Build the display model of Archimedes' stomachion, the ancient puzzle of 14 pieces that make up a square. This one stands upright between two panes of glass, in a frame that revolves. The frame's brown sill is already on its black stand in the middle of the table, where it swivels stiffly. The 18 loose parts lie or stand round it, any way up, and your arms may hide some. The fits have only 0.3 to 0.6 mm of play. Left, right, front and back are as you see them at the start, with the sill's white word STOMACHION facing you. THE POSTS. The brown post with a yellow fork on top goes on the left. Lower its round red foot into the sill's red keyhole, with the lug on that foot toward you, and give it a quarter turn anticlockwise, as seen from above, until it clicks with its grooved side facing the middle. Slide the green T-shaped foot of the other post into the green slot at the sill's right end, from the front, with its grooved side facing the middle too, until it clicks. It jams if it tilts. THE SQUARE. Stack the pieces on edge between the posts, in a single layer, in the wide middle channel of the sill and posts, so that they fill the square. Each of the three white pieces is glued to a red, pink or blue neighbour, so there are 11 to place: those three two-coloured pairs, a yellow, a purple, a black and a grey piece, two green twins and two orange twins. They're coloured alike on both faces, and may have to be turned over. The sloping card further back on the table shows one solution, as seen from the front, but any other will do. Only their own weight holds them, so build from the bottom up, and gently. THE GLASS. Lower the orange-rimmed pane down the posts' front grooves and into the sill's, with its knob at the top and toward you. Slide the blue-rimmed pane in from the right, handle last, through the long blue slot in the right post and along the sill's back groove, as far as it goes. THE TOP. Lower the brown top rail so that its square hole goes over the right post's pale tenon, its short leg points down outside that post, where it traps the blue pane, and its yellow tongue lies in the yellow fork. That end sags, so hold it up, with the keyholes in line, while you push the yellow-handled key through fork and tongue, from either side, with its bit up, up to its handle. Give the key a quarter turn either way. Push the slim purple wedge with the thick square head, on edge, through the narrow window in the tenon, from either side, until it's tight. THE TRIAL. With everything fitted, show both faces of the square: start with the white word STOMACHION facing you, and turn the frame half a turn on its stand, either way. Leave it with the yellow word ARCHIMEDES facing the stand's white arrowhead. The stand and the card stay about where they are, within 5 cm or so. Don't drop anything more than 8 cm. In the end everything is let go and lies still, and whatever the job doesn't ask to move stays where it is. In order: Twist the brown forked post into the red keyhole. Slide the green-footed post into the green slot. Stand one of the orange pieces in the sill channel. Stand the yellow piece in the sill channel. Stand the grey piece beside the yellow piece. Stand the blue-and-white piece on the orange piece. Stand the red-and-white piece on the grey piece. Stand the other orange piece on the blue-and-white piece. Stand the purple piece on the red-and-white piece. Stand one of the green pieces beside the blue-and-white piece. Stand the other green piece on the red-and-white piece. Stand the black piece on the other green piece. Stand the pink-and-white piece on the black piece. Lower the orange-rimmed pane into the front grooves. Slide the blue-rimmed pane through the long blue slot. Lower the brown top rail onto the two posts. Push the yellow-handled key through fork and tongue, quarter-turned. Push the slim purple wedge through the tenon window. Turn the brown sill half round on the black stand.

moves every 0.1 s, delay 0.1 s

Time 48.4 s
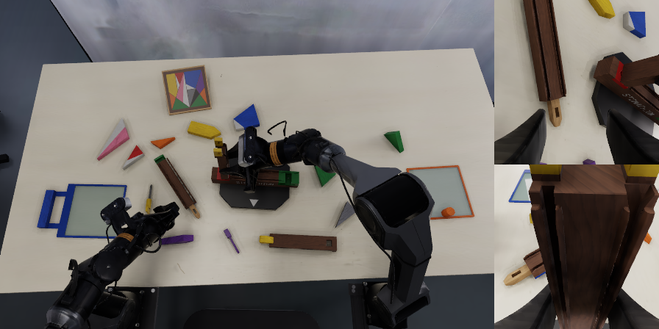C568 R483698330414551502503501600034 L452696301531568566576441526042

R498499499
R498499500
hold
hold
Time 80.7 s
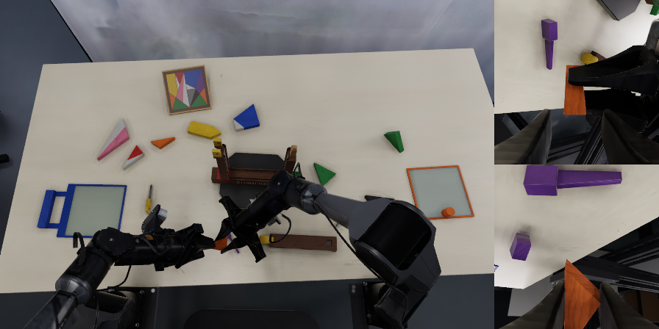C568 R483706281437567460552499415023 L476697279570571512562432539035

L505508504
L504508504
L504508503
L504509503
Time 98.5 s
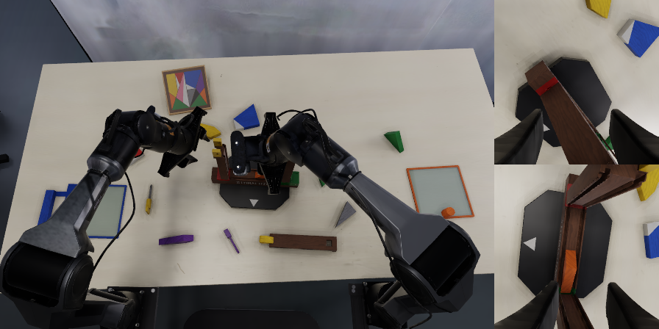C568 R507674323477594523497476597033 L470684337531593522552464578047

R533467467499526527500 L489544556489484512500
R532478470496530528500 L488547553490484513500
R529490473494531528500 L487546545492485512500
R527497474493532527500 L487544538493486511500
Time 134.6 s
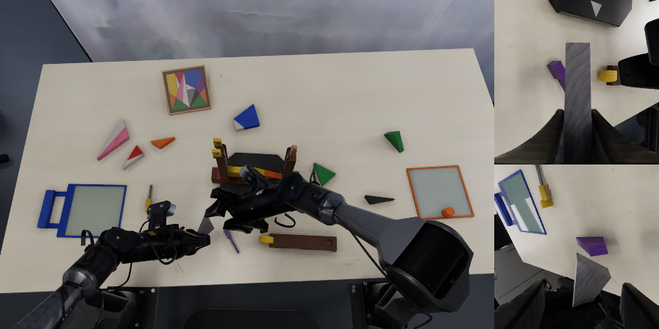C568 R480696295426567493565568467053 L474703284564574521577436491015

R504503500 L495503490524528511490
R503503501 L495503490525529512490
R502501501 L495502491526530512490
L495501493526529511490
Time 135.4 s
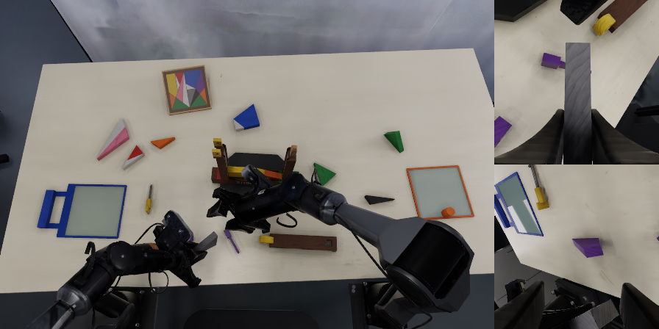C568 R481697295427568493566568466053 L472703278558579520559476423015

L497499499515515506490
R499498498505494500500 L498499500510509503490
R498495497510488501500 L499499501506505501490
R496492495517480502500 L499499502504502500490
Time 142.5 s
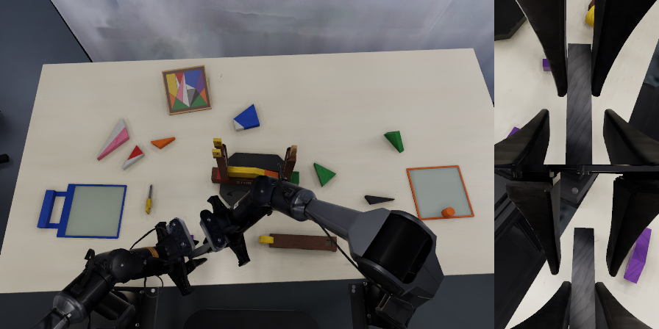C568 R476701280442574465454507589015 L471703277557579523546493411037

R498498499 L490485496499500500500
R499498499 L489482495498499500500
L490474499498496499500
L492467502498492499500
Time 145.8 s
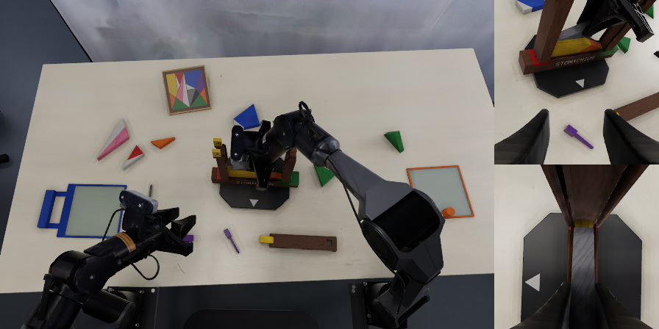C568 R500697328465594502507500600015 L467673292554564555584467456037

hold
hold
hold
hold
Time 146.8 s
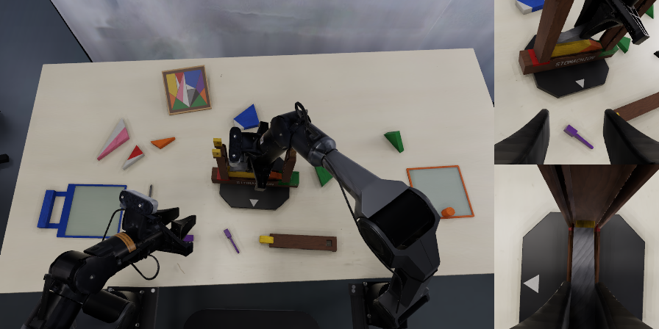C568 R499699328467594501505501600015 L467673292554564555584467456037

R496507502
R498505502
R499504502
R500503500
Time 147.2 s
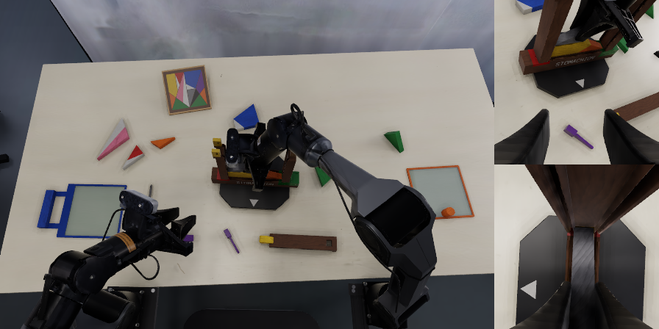C568 R498701329466594502505500600015 L467673292554564555584467456037

R500503500
R500503499
R500502500
hold
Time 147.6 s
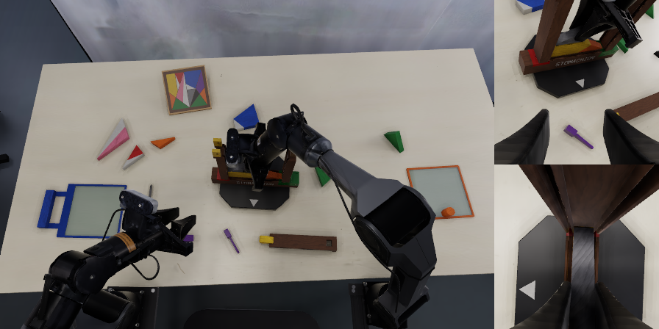C568 R498701329466594502505500600015 L467673292554564555584467456037

hold
hold
R500500499499501501520
R499500500499501501520
R499500500500501501515
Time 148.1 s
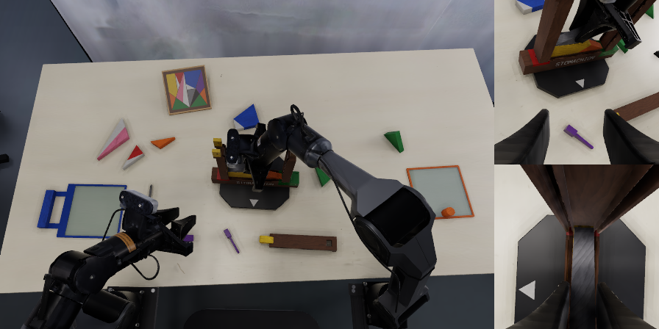C568 R498701329466594502505500600025 L467673292554564555584467456037

hold
hold
hold
hold
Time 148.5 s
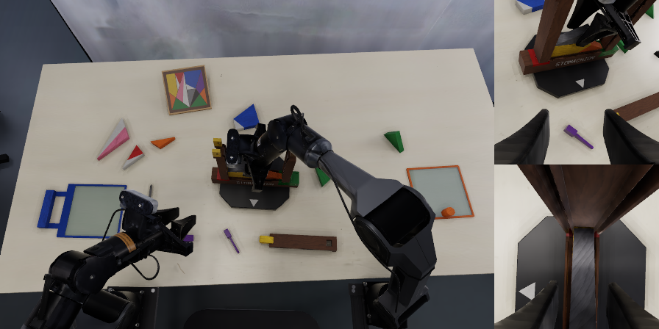C568 R498702329466594502506500600033 L467673292554564555584467456037

R501491500
R502483500500499499500
R504474500501501500500
R506468500502503501500
R510460500503505503500 L505492511501502502500
R512454500503507504500 L510484521502504504500
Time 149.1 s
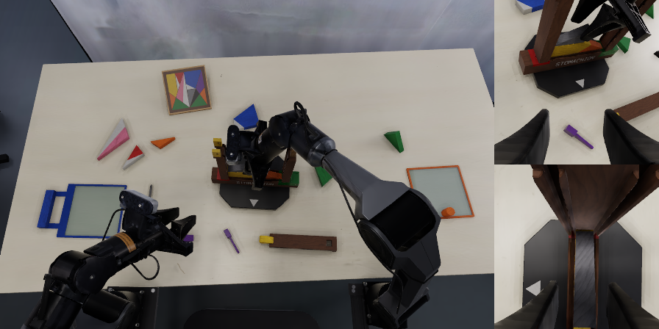C568 R498696328465594503508500600033 L467673292554564555584467456037

R516444497504510505500 L516476536503506505500
R519437493504513507500 L520474545504507506500
R527436485503518510500 L524477554504508508500
R534439479503522512500 L526481560504509508500
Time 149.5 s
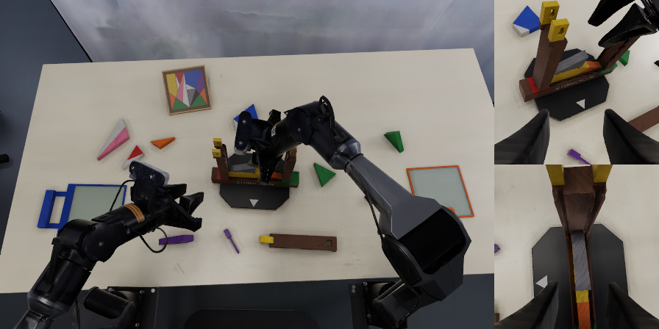C568 R503679328459590511520497598033 L473665305554565554583473450037

R540453468500527515500 L526488564504509508509
R543463461498530517500 L526496565504510509509
R543479459497533520500 L526503564504510508518
R542491459498534521500 L525510564503510508514
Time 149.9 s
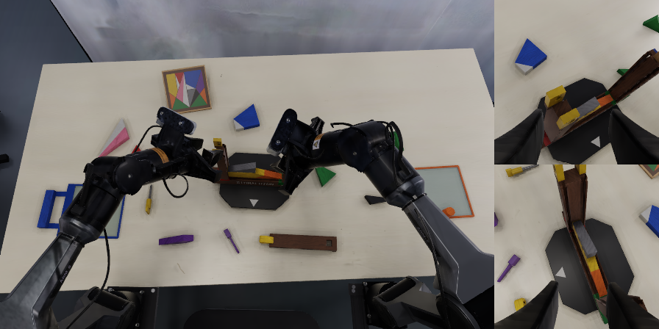C568 R516664317450583524548503588033 L481661327553568551579482442049

R539505461498534521500 L523520562503510508521
R537513463498533521500 L521527561502509507514
R532517470498530520500 L519536556502509507520
R528519475498527518500 L518541554502508506514
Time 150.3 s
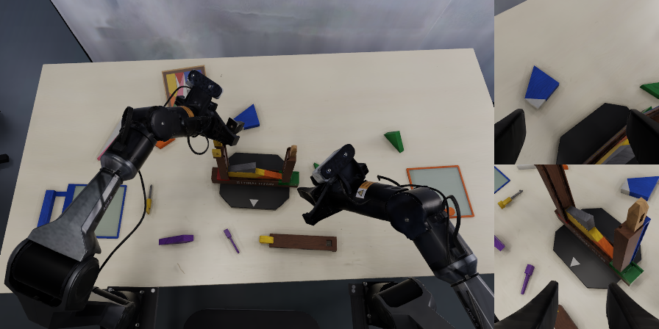C568 R530666304445573540574520564033 L489669349552571548574491433075

R521517482499522515500 L517548548501507505509
R517516486500518513500 L515552545501506505500
R511508493501511508500 L512557536501505504500
R505501498502505504500 L510560530500504504500
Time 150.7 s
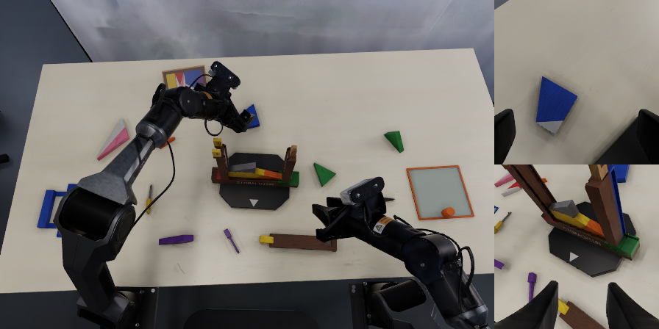C568 R537673297445566551583535544033 L495687365550575544569496427087

R502496501502502501500 L508556522500504503500
R501496501 L508552517500503503500
R501497501 L506540512501503502500
R501497501 L505532509501502501500
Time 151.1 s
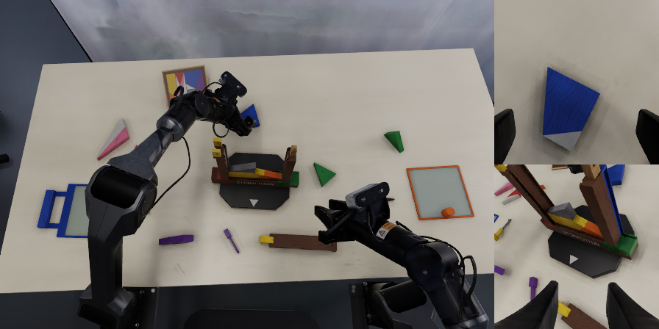C568 R538673296445564554583537541033 L496708372548578541566499425087

R501497501 L504516505
R501498501 L504504503
L503497501
L503495501
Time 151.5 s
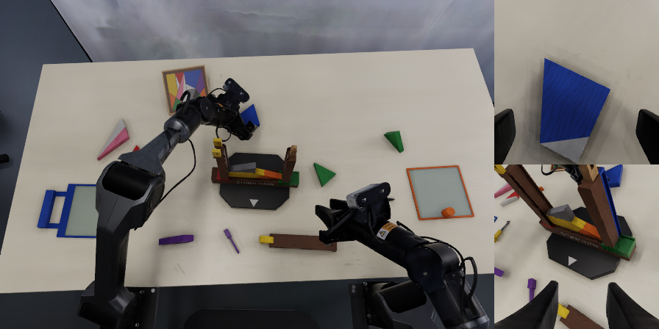C568 R538673297446564555584536541033 L497715373547579540565500424087

L502495500
L502496500
L501496500
L501496500
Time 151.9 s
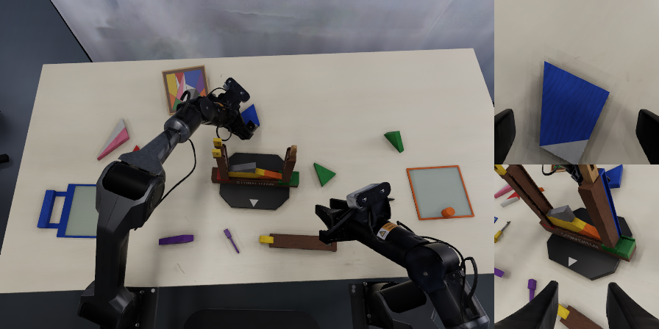C568 R538673297446564555584536541033 L497715373548578540565500424087

L501497500
L500498500
L500497500
L500498500
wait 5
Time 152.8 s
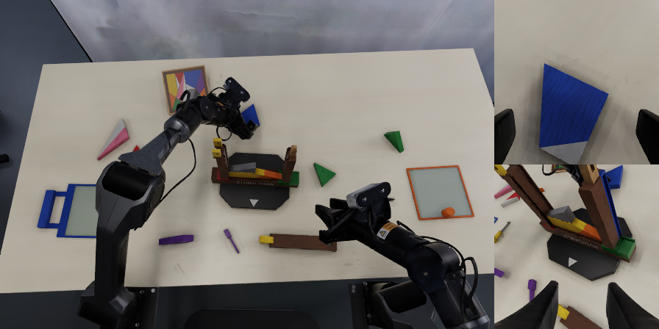C568 R538672297446563555584536542033 L497714373548578540565500424087

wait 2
L505507503
L509514507
L508514506
L508520505
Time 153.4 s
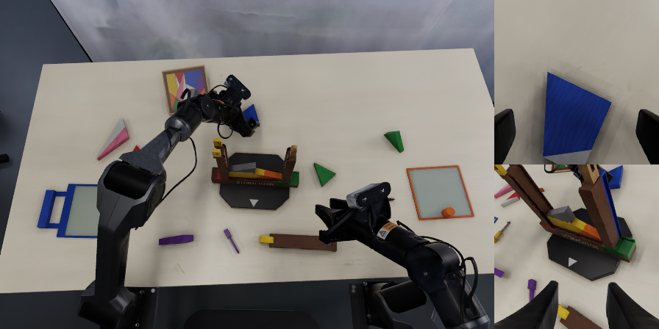C568 R538672297446563555584536542033 L498714375549577542565501424087

L508522505
L508521506
L506520505
L504516503
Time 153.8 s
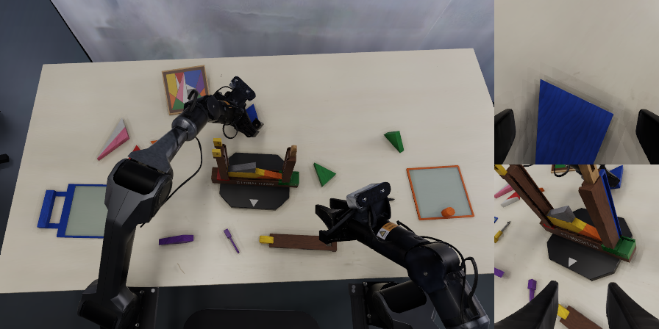C568 R538673297446563555584536542033 L502718377549577541564500423087

L502514503
L502514504
L503515504
L503515504
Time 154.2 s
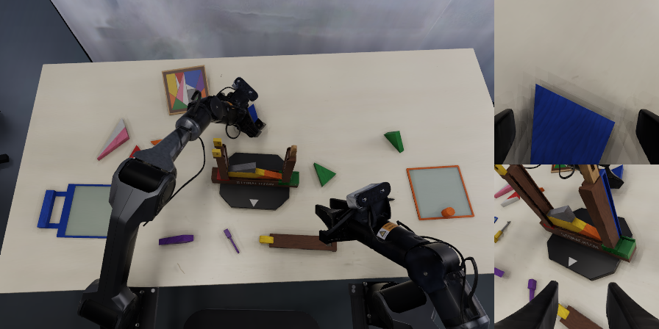C568 R538673297446564555584536542033 L503720378549577540564499423087

L502515503
L501512502500499502460
L499511501500499502460
L499509501500500501460
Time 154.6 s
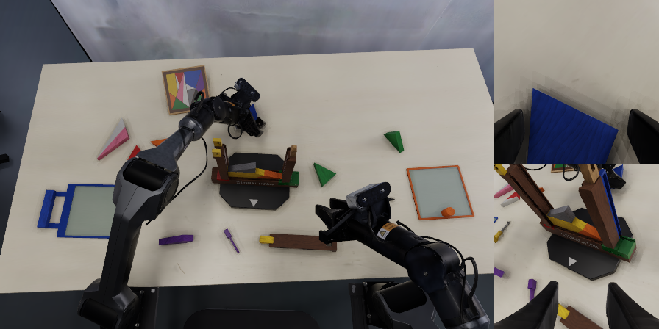C568 R538673297446564555584536542033 L504722379549577541564499423064

L499509500499500501460
L498511498498500502460
L498511498498500502475
L498511498498500502495
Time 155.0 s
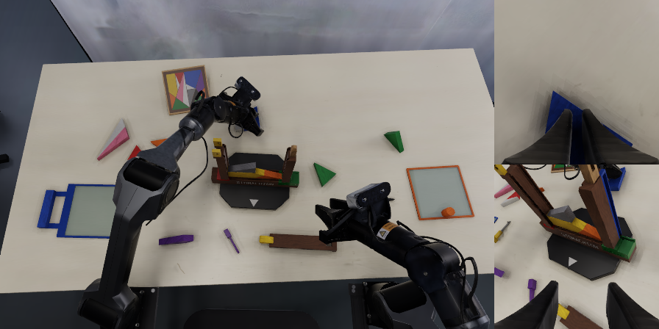C568 R538673297446564555584536542033 L505721379549576542565500424003

L498510498
L497510497
L498510497
L498509497
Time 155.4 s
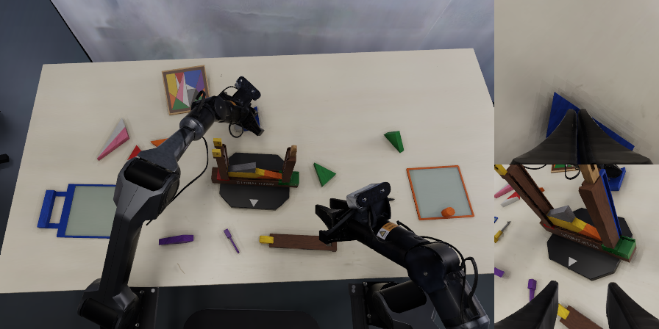C568 R538673297446564555584536542033 L505721380549577542565500424000

L498508497
L498508497
L498507497
L498507497
L498507497
L498507497
L499506497
L499506498499500500540
L499506498499500500540
L499506497499501501540
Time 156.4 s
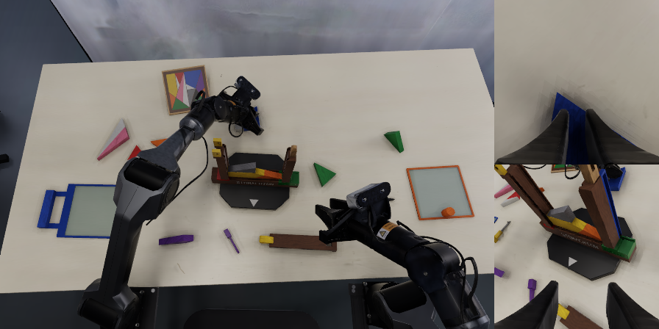C568 R538673297446564555584536542033 L504721381548576543566501425020

L501506494498501501540
L504506491498502501540
L505507490497503501529
L505505491498503501512
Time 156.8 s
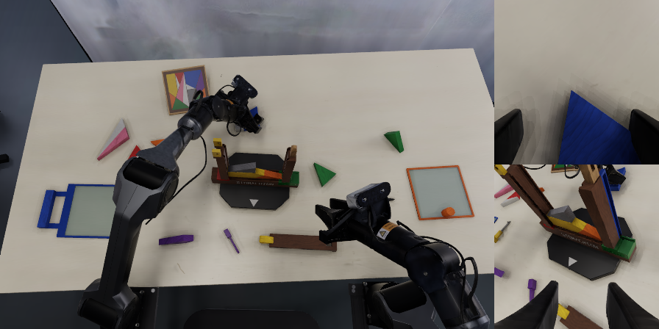C568 R538673297446564555584536542033 L503722382547576544567501426080

L502501495
L499498499
L499492503
L500493503
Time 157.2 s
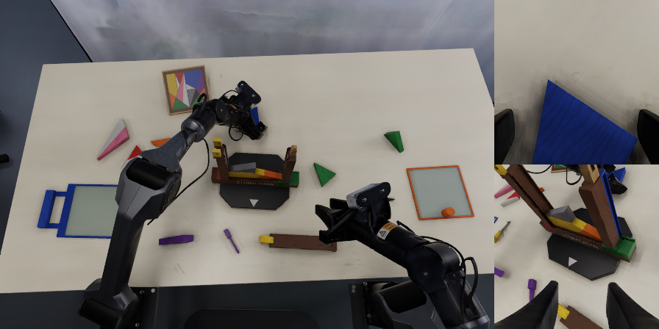C568 R538673297446564555584536542033 L504725378548578540564500423088

L494486499
L489479495
L486473493
L486467495501498498500
L492469502503498497500
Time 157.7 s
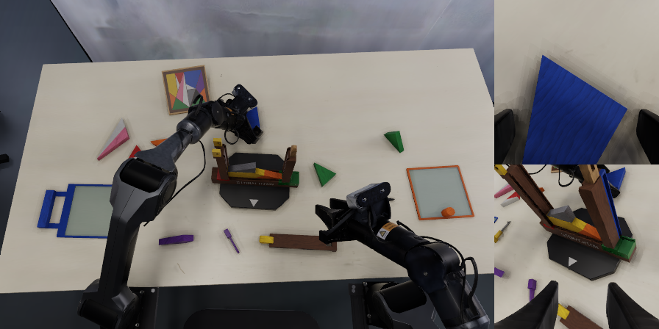C568 R538673297446564555584536542033 L501724374546581537563499423088

L497474506504498497500
L500480508504498497500
L501483508503498497500
L501483508504498497500
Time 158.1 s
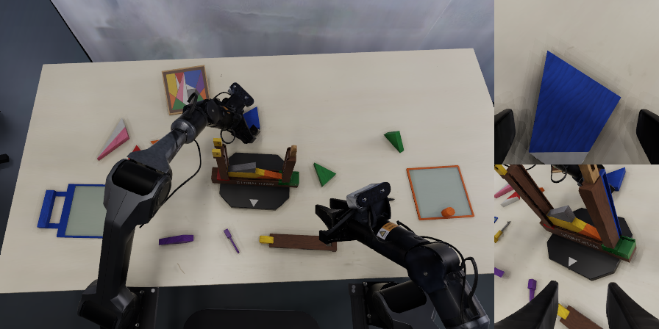C568 R538673297446564555584536542033 L499721373546581537564499423088

L501483508504498497500
L501485508503499497500
L501490507503499498500
L500494506
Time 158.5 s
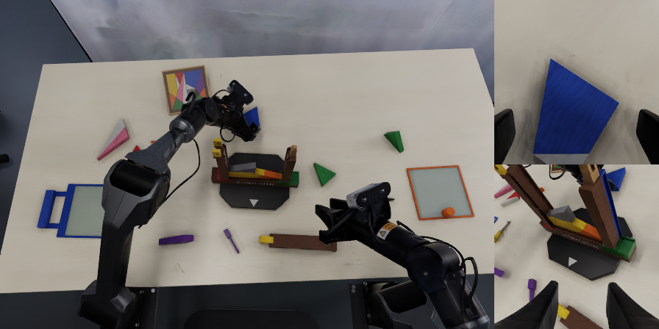C568 R538673297446564555584536542033 L499718374548579538564498423088

L501495504
L501496503
L501497503
L501498502
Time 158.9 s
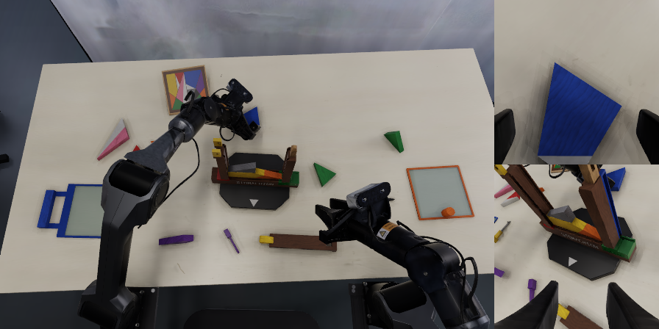C568 R538673297446564555584536542033 L499718374548579539565499424088

hold
hold
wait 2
L504503499498504503500
L508506499496508506500
